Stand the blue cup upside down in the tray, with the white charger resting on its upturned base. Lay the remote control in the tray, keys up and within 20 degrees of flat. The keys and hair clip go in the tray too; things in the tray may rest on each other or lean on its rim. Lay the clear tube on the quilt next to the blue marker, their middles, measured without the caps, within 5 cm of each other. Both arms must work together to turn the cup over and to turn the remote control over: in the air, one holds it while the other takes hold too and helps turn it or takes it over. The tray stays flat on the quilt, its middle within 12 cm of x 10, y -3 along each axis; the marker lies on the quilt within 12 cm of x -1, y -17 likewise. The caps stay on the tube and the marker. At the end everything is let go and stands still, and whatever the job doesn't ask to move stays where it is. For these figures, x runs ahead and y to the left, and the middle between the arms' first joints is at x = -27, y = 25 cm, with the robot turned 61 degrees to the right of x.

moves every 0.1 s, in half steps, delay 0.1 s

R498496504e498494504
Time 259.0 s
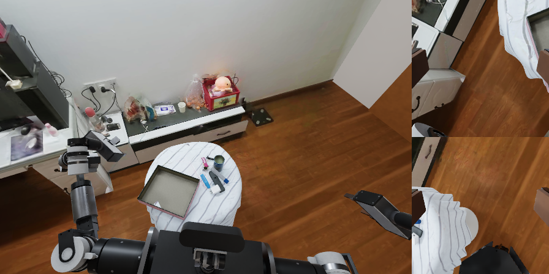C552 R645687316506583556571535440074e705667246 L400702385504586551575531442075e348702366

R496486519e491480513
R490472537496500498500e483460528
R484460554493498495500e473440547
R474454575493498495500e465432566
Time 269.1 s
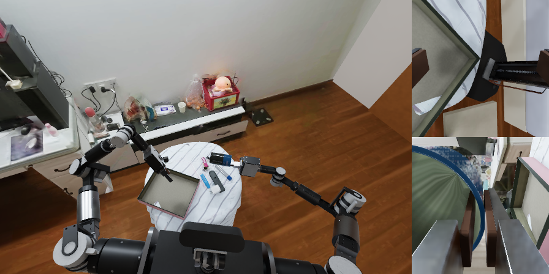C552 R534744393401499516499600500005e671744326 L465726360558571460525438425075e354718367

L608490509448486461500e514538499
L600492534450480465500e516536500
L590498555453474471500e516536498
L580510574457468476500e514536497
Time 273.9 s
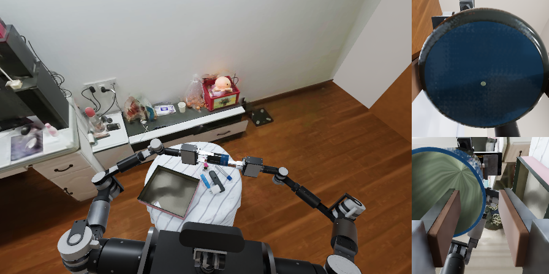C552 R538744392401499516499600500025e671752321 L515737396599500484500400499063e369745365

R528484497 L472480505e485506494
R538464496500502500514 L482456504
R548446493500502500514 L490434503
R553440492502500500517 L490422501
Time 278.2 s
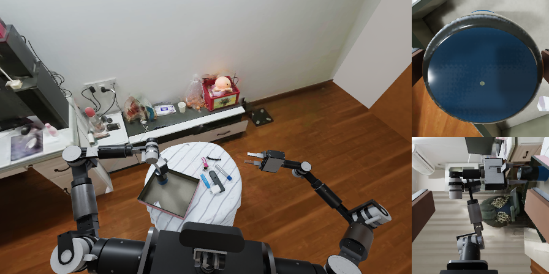C552 R558723389401499517499600500061e685742314 L439771391499600500564501423076e359692369

hold
hold
L500488500
L500478500
L500456500
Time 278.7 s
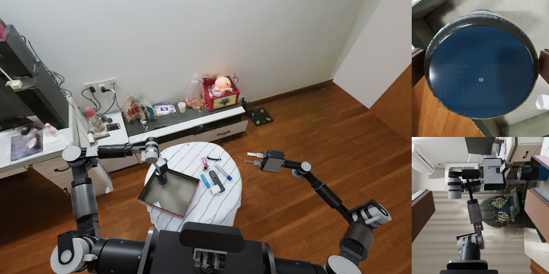C552 R558723389401499517499600500061e685742314 L439769391499600500564501423075e359691369

L500438500
L502430502
L502428500
L502448500
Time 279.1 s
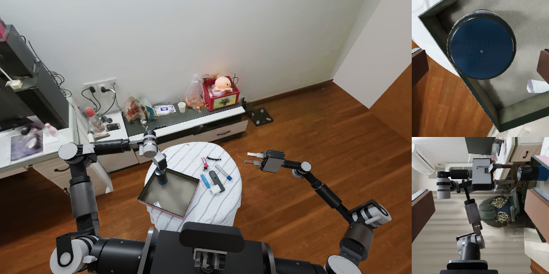C552 R558723389401499517499600500061e685742314 L439756391499600500564500423075e359684368

L500468502
L500484500
L502496500
hold
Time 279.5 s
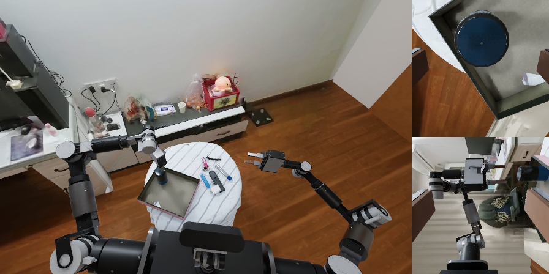C552 R558723389401499517499600500061e685742314 L439750391499600500564501423075e360681367

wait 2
L519510504504502498500e511506505
L570534513510506495500e545518521
L634562514517512490500e590534537
L691580500520518484500e623552541
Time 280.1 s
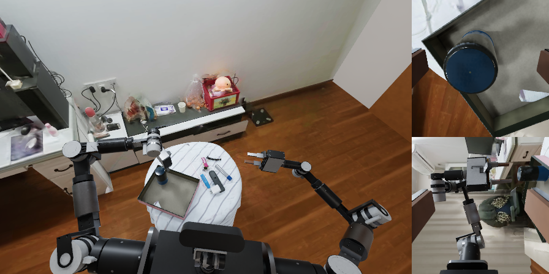C552 R558723389401499517499600500061e685742314 L451755393503600507561503421075e368684370

L726586468520524476500e643564535
L738580430515528470500e643570523
L719562402509530469500e632570508
L672540399505526473500e602558499
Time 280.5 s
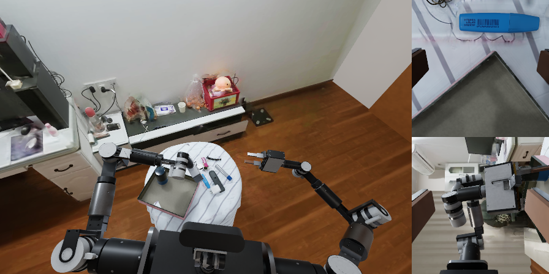C552 R558723389401499517499600500061e685742314 L501771384526595518546504411075e396696376

L601522431502516484500e564536495
L535510472499506494500e524514497
L506502495
hold
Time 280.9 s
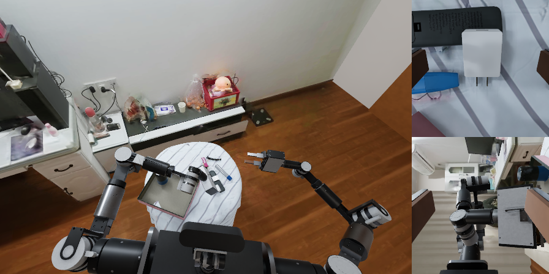C552 R558723389401499517499600500061e685742314 L519775372538591516537500407075e408703376

hold
hold
L500510500500500500490
L502520500500498500490
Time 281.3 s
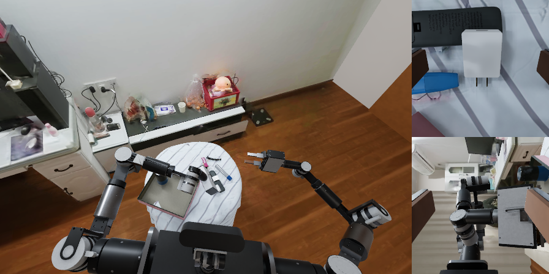C552 R558723389401499517499600500061e685742314 L520776372538591516537500407072e408704376

L504524500500498500487
L504524502500500500490
L504524502
L504524502
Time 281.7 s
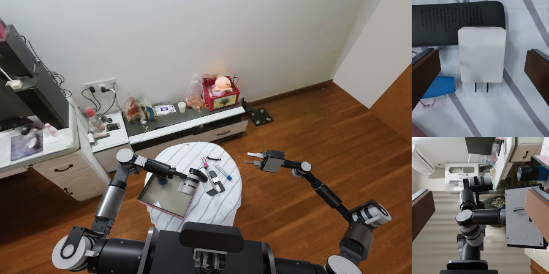C552 R558723389401499517499600500061e685742314 L520781372538591516538500408058e409707376

L504524502
L504524502
L504522502
L504520500
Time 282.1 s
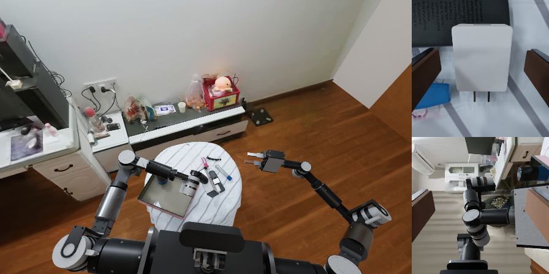C552 R558723389401499517499600500061e685742314 L521786373538591516538501407057e410710376

L502516500
L502512502
L502506500500498500460
L500502500500498500460
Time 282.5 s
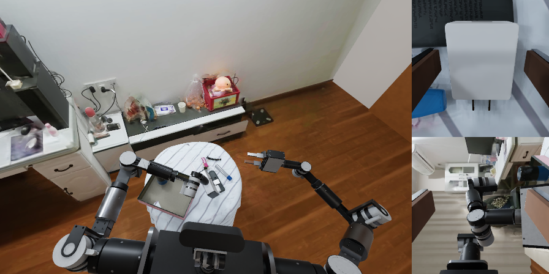C552 R558723389401499517499600500061e685742314 L522789373538591516538500408048e411712375

L500500500500500500462
L500500500500500500462
L500500500500500500462
L500484500
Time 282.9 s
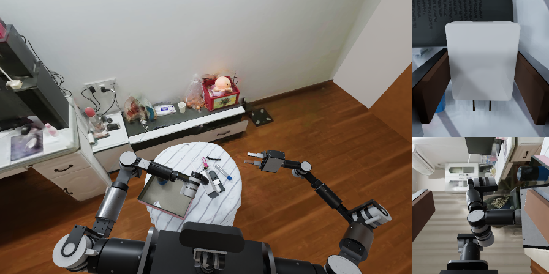C552 R558723389401499517499600500061e685742314 L522789373538591516539501408039e411711375

L500466500
L500438500
L500416500
L502410502
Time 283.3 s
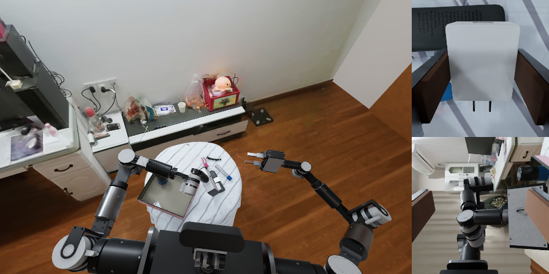C552 R558723389401499517499600500061e685742314 L522779373537591516539500408039e411706375

L502412502
L502436502
L502458500
L500480500
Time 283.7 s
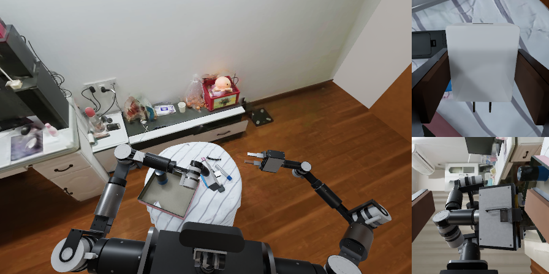C552 R558723389401499517499600500061e685742314 L522763373538591516539500408038e411696375

L500496500
hold
hold
L477498514498496504490e486496501
L417496549495482513490e448486506
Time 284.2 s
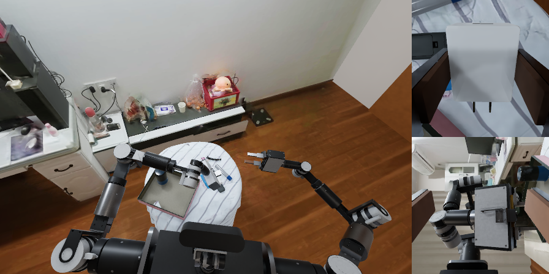C552 R558723389401499517499600500061e685742314 L521762373537592516539500408039e408694375

L344490579490466519490e402478504
L288484587485458526490e367472498
L260476570481454526490e352472488
L261468540478454524490e348476474
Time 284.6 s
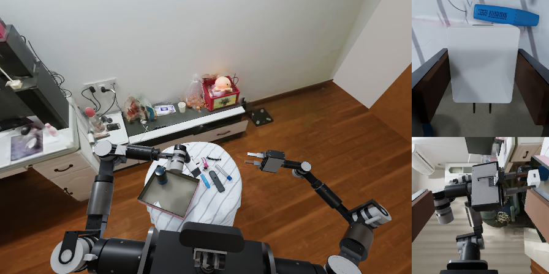C552 R558723389401499517499600500061e685742314 L483759389516598514562501422038e388690375

L286466513478460520490e364482466
L335470498481470512490e392488465
L403482494489482507490e433494477
L466494498496494502490e477498490
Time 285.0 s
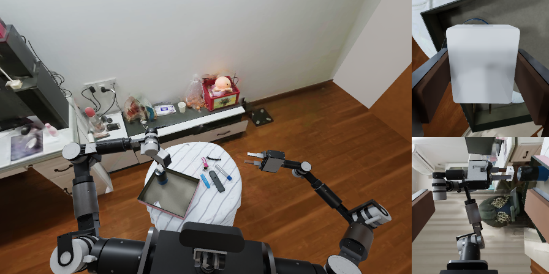C552 R558723389401499517499600500061e685742314 L441753391500600501580500440038e362686369

L496498498
hold
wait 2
L500510500
L500520500
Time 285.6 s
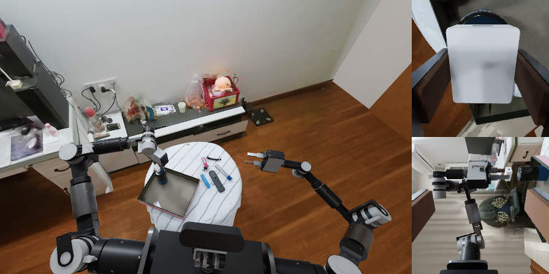C552 R558723389401499517499600500061e685742314 L439753391500600500581500441038e359686368

L500524500
L500526500
L500522500
L500520500
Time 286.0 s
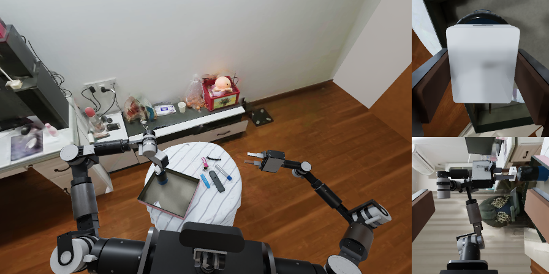C552 R558723389401499517499600500061e685742314 L439758391500600500581500441038e359689368

L498516500
L498512498
L500506498500500500517
L500502500500500500517
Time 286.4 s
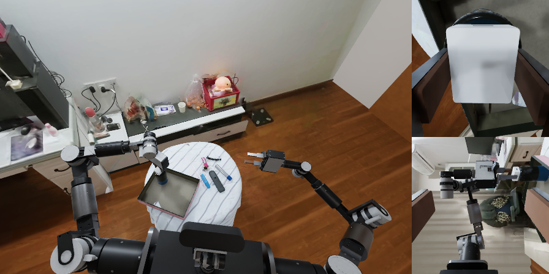C552 R558723389401499517499600500061e685742314 L439761391500600500581500441041e358691368

L500500500500498500510
hold
hold
hold
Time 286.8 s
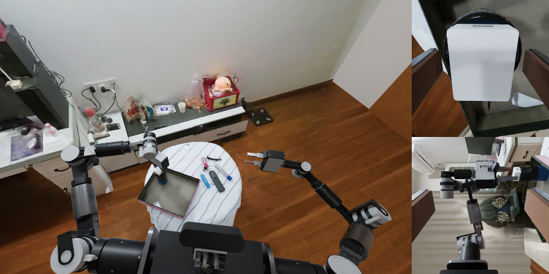C552 R558723389401499517499600500061e685742314 L439761391500600500581500442055e359690368

L500492500
L500484500
L500468502500500500519
L500454502500500500519
L502446500502500500505
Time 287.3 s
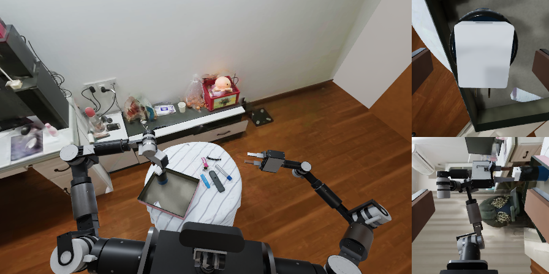C552 R558723389401499517499600500061e685742314 L438756391499600500582500442071e359688368

L502444500
L502458502
L502472502
L500486500
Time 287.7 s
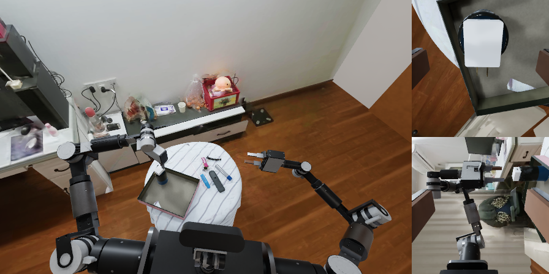C552 R558723389401499517499600500061e685742314 L439746391499600500582501442074e360682367

hold
hold
hold
R490506497500498496500e495496509
R458520486501488490500e477494529
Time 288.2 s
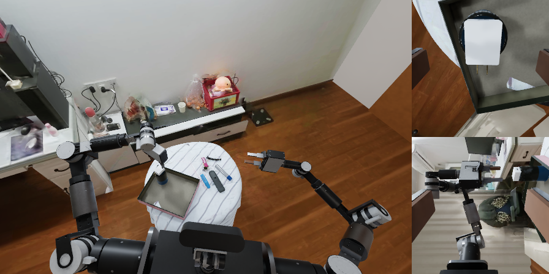C552 R558723389401500516500600500061e683742315 L439745391500600500582501442074e360682367

R421540474504478481500e452490555
R391564463505470469500e428482578
R376586451505462457500e403468593
R375604445508458447500e384452599
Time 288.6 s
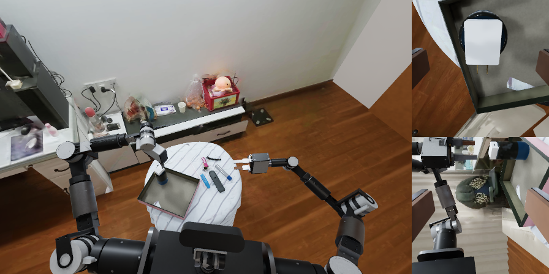C552 R539736382402520497519598504061e671738327 L439745391500600500581501442074e360682367

R390620445511458436500e368436597
R417628457514464426500e356420586
R453622475522470419500e351410570
R486604500527476417500e351404550
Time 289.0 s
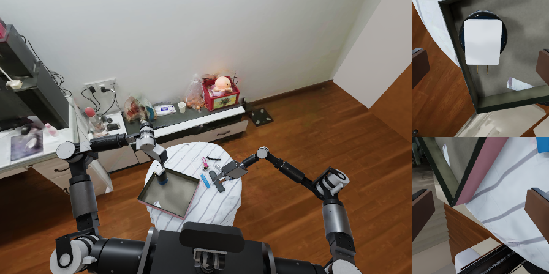C552 R519764371431568475563574524062e643723346 L439745391500600500581501442074e360682367

R511576525530486420500e357406531
R527544541533492428500e373414514
R531516547530496440500e394428503
R526498539526500457500e421448496
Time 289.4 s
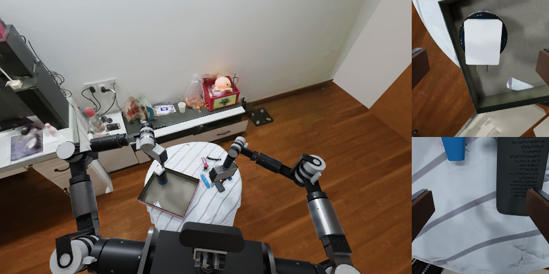C552 R524779378484598490588519543062e614705353 L439745391500600500581501442074e360682367

R515494525516502476500e455470497
R503496510505500491500e484488498
hold
hold
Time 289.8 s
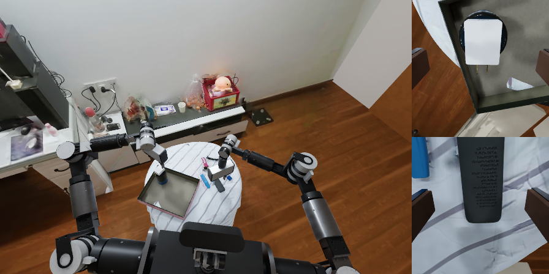C552 R526779382500600500590500543062e604699353 L439745391500600500581501442074e360682367

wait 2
R500510500
R500520502500498500500
R502524504500496500500
R502524502500496500500
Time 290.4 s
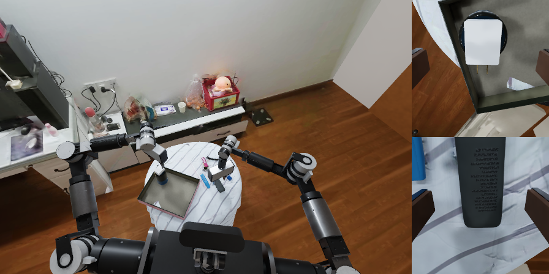C552 R526781383500600500590500544062e604700353 L439745391500600500581501442074e360682367

R500524500
R500526500
R500526500
R500524500
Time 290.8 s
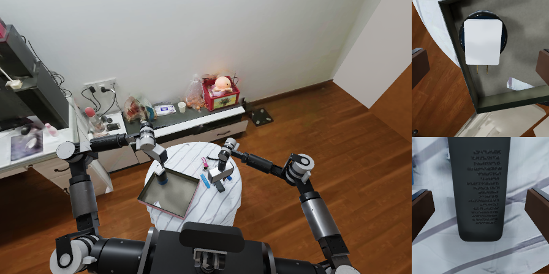C552 R527787383500600500589500545062e604703353 L439745391500600500581501442074e360682367

R500522500
R500520500e502524500
R500516498e504522500
R500512498
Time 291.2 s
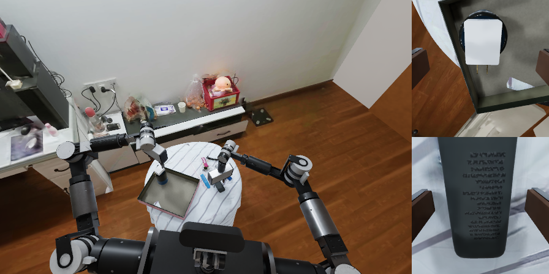C552 R527791383500600500589500546062e604707353 L439745391500600500581501442074e360682367

R500506500500500500460
R500502500500500500460
R500500500500500500460
R500500500500500500460
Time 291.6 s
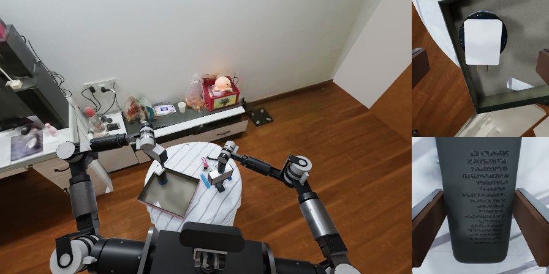C552 R527792383500600500589500546042e604708353 L439745391500600500581501442074e360682367

R500500500500500500460
R500492500
R500484500
R500468500
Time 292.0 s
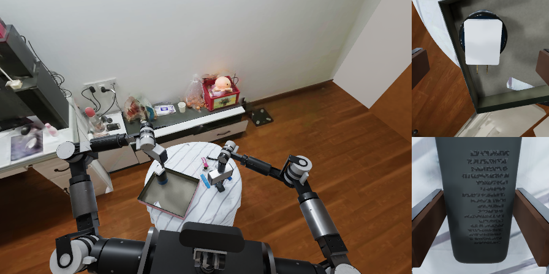C552 R527791383500600500589500546042e604707353 L439745391500600500581501442074e360682367

R500454500
R500446502
R500442502
R498458502
